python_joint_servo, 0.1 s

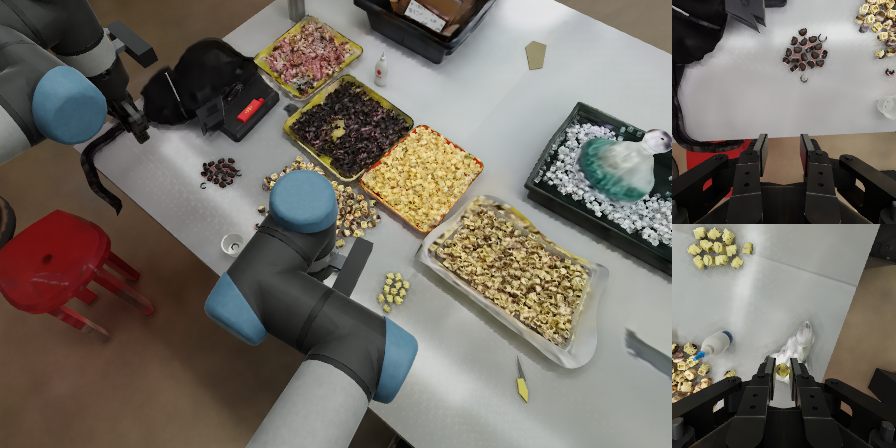R joints -171 -48 66 -108 -90 85, 725 5 118, 0 0 -100, -97 -25 0, 13. L joints -177 -56 65 -99 -90 6, 717 422 213, 0 0 -100, -6 -100 0, 30. Camera 561 -177 822, 35 29 -89, 64 -77 0
right.servo_j([-2.979, -0.837, 1.149, -1.880, -1.571, 1.479])
right.gripper.move(0.013)
left.servo_j([-3.094, -0.975, 1.137, -1.732, -1.569, 0.108])
left.gripper.move(0.030)

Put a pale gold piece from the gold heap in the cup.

right.servo_j([-2.952, -0.898, 1.207, -1.875, -1.570, 1.505])
right.gripper.move(0.000)
